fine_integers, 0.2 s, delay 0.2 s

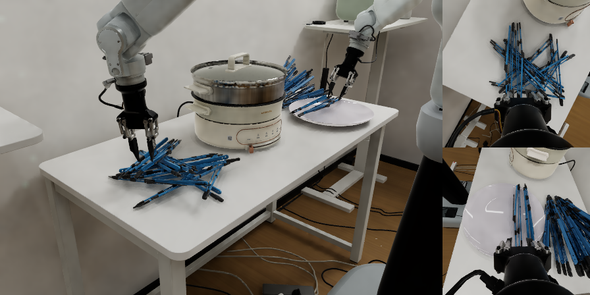R 523 -454 51, 14 42 -90, 99 -2 14, 44. L 574 426 80, -4 -9 -100, -87 -48 7, 35. Camera -132 948 483, 61 -69 -40, -75 -66 0
52309,-45418,5145,-20181,-20464,-6014,4391,57370,42646,7986,26255,-15457,200,3468

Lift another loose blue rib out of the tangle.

52099,-45527,6267,-20236,-20450,-5999,4410,57417,42480,6552,26236,-15461,321,3505
